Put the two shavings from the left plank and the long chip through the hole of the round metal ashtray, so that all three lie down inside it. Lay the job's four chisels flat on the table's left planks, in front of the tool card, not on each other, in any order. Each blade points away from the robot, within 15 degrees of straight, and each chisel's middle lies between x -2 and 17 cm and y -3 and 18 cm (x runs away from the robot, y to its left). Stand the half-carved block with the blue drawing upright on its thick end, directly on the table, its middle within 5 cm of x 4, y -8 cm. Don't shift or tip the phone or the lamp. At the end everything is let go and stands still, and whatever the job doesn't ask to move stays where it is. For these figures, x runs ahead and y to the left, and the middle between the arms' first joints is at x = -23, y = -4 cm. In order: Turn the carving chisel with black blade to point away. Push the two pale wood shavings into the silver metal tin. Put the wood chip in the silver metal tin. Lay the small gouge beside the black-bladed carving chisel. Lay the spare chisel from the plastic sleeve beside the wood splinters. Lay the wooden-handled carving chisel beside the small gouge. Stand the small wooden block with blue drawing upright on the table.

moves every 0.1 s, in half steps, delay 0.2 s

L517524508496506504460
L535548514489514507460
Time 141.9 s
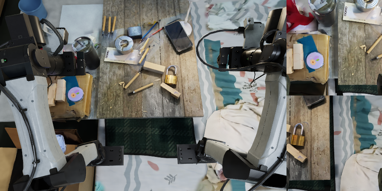C571 R575630325501588548600499500099 L442632322498588547600500503098

L546562519487518509460
L533544515491512507471
L531546515491512507484
L536550518491514507500
L546562521487518509500
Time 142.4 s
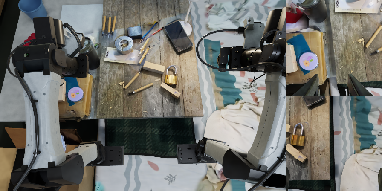C571 R575630325501588548600499500099 L449641324500592540600504492032

L535548516489512507500
L534548518491512507500
L538550520491514507500
L546564521487518507500
L535550516489512505500
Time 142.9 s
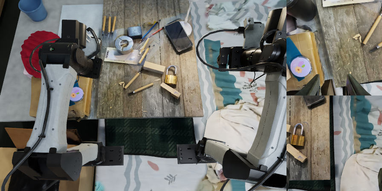C571 R575630325501588548600499500099 L457652327500594533598507479030

L535548516491514505500
L540550518493516505500
L548564519489520507500
L537552514489516505500
L535550516489518505500
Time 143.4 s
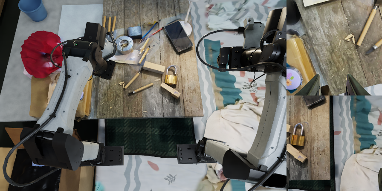C571 R575630325501588548600499500099 L466664331500597525594508468030

L540552518492520503500
L550564521487524505500
L539552512490520503500
L539550514490520503500
L544550519492522501500
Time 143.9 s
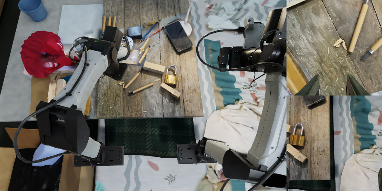C571 R575630325501588548600499500099 L473677334500599516589508456030

L552560521490524501500
L544544521494520499500
L540532522496516498500
L538522526500514496500
L539520528501514494500
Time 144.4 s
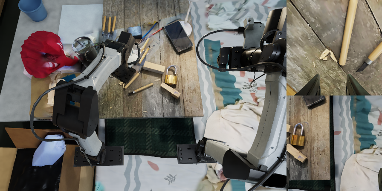C571 R575630325501588548600499500099 L480690334497600506583506445030

L538514526501514494500
L536508526503512492500
L534504526505510492500
L530502525503508492500
L530500523503508494500
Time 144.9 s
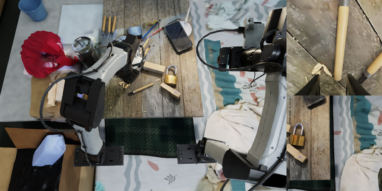C571 R575630325501588548600499500099 L483696336497600503580504440030

L530502523503508494500
L530502521503508494500
L526498521505508492500
L524494521505506492500
L522490520507504493500
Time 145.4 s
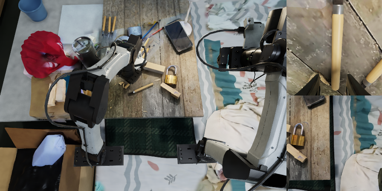C571 R575630325501588548600499500099 L485699337497600501578503437030

L520490518505504494500
L520488518505504494500
L520490518505504494500
L517492512505502494500
L509496507
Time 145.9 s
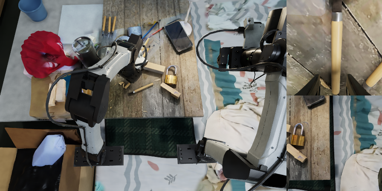C571 R575630325501588548600499500098 L486699338498600502577503436030

L506498505
L502498504
L502498502
hold
hold
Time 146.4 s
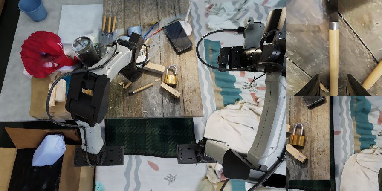C571 R575630325501588548600499500098 L488698339500600503577502436030

L502512502498500500500
L502520502
L502528502496500502500
L500520498
L500518496496502502500
L500514498
L500518498496500500500
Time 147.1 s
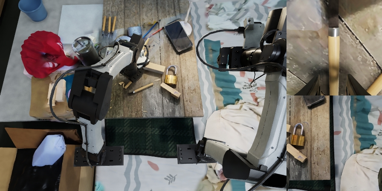C571 R575630325501588548600499500098 L488702340500600502576501436030

L500520496
L498522496494500501500
L498516498
L498510498
hold
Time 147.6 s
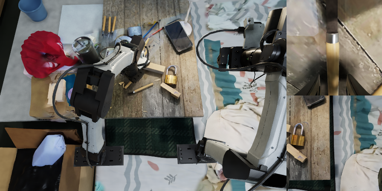C571 R575630325501588548600499500098 L489705340500600500576500435030

hold
hold
L498500500500500500495
L498500500500500500495
L498500500500500500492
L498500500500500500492
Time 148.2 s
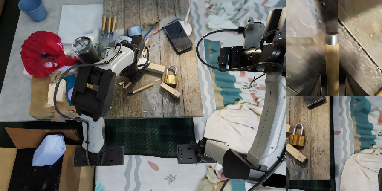C571 R575630325501588548600499500098 L489706340500600499576500435027

L498500500500500500492
L498500500500500500492
L498500500500500500493
L498500500500500500494
L498500500500500500495
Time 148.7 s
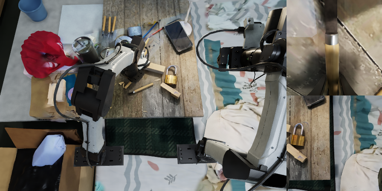C571 R575630325501588548600499500098 L489706340500600499576500435013

L500500500500500500495
L500500498500500500495
L503466506508500497506
L506432517519500492500
L506424517521500492500
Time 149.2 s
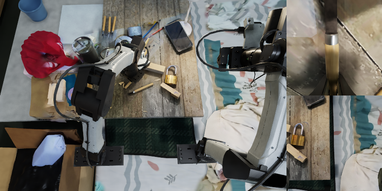C571 R575630325501588548600499500098 L489706340500600499576500435011

L506422517521500490500
L501444508513486493500
L496464502504472496500
L492474499500460496500
L490476501500452496500
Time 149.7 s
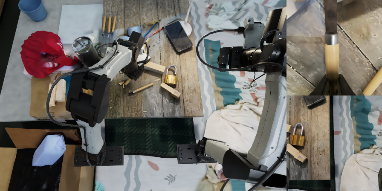C571 R575630325501588548600499500098 L490698342503600507577502436011

L488478501498448498500
L486480501498446498500
L484484502498444498500
L482490502498444498500
L480494500498444500500
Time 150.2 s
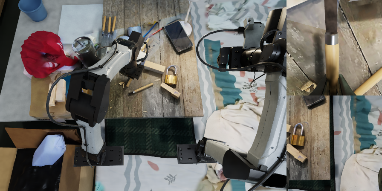C571 R575630325501588548600499500098 L489697341502600505590500457011

L480498498496444500500
L480508496494444501500
L479518494494444503500
L481526492492458503500
L483532488489472505500
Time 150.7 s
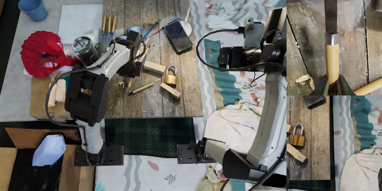C571 R575630325501588548600499500098 L487698341502600505599499486011

L483532488491484505500
L485530490491490505500
L485524490493492505500
L485526488491492505500
L485526490493492505500
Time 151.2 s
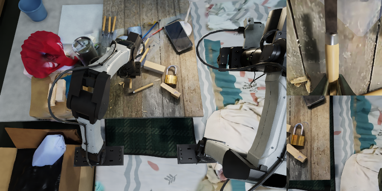C571 R575630325501588548600499500098 L487701341501600502600499498011

L485526490493492505500
L487522491493494505500
L485518490493494505500
L485514490496494504500
L487510493498494504500
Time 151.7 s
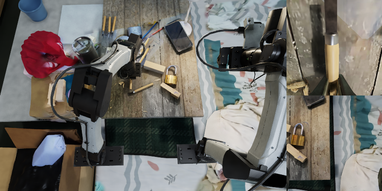C571 R575630325501588548600499500098 L486704341500600500600500499011

L487508493498494504500
L485510490496494504500
L487510489496494504500
L489508489496496504500
L495506493
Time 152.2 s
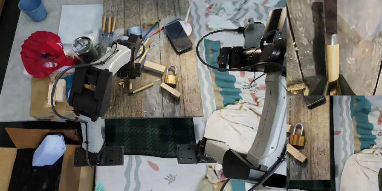C571 R575630325501588548600499500098 L486704341500600499600500500011

L496502496
L496502498
L496502498
hold
hold
hold
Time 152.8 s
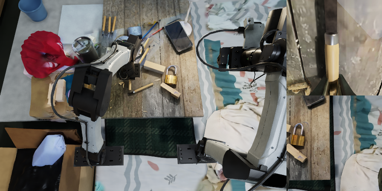C571 R575630325501588548600499500098 L485705340499600499600501502011

hold
L500500500500500500514
L500500500500500500511
L500500500500500500505
hold
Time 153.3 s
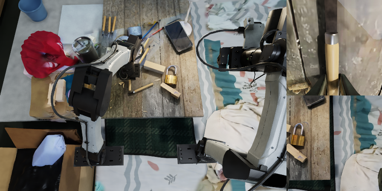C571 R575630325501588548600499500098 L485705340499600498600501502020

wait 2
L503466508510500497500
L506432517521500492500
L508424519523500492500
L508420519523500492500
L501440510517516496500
L495456506512532499500
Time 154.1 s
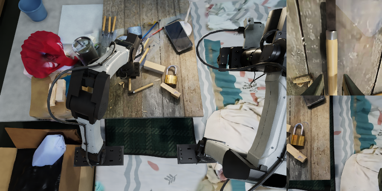C571 R575630325501588548600499500098 L485700341500600503600500502022

L490464501510546501500
L486468497508552503500
L484470494508556503500
L486470495508558503500
L486472497508560501500
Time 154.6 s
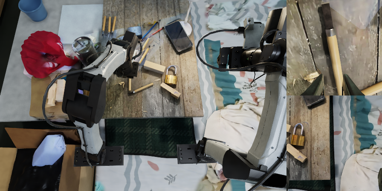C571 R575630325501588548600499500098 L483698341501600505599500483022

L486472497508560501500
L486474495508560501500
L488474495508560501500
L488476495508560501500
L488476497508560501500
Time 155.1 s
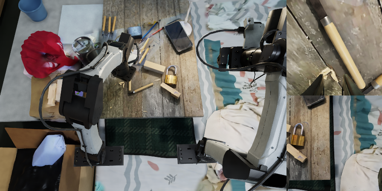C571 R575630325501588548600499500098 L479698338500600503588501452022

L488478495508560501500
L488478497508560501500
L488478499508560501500
L490478503508558499500
L496478504510544499500
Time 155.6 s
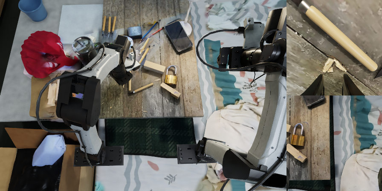C571 R575630325501588548600499500098 L476699335499600500567501425022

L497480506510540497500
L497482506510536497500
L495484506510538497500
L499482506508530497500
L503478508510522497500
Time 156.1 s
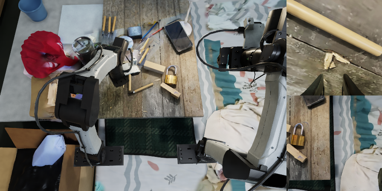C571 R575630325501588548600499500098 L473701334498600499546500411022

L505474511511514495500
L505474511511508495500
L507474513511506495500
L507474511511504495500
L507478511509504495500
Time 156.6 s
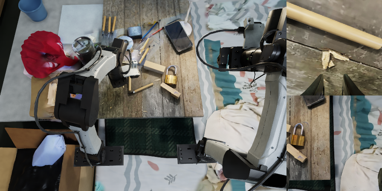C571 R575630325501588548600499500098 L472701333498600499537500407022

L506488505504502496500
L506496503
L504498502
L504498502
L504498502
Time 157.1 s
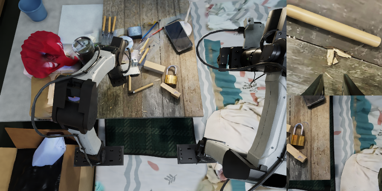C571 R575630325501588548600499500098 L473699334499600503536503407022

hold
hold
hold
L500510504
L500518504498500502500
L498526500494500503500
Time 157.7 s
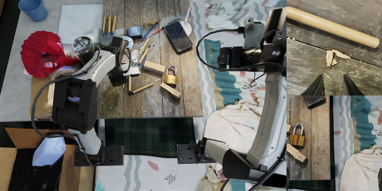C571 R575630325501588548600499500098 L473699334500600504536503407022

L498526496492500503500
L498532498492500503500
L498534498492500503500
L496536498492500503500
L496538496489500505500
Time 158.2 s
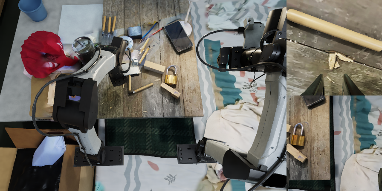C571 R575630325501588548600499500098 L473700335500600504536503407022

L496538496489500505500
L496532496492500503500
L496524498494500503500
L496518498496500504500
L496518496494500503500
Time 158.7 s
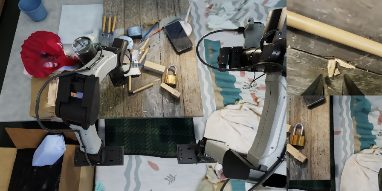C571 R575630325501588548600499500098 L473703335500600502536502407022

L496518496494500503500
L496518496494500503500
L496516498
L498508500
hold
hold
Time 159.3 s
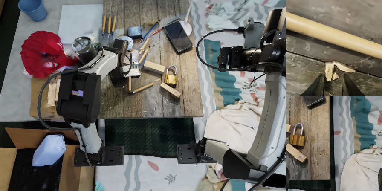C571 R575630325501588548600499500098 L473705335499600499536499407022

hold
hold
hold
hold
hold
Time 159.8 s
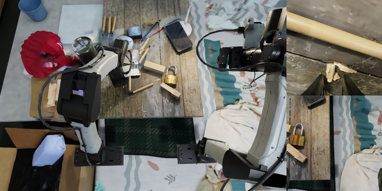C571 R575630325501588548600499500098 L473705335499600499536500407022

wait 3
L500504500
hold
L500504498
hold
L500514498500500500495
L500518498500500500495
L498516496500500500495
L499516492498500500495
L497516490496500500495
L497516486496500502495
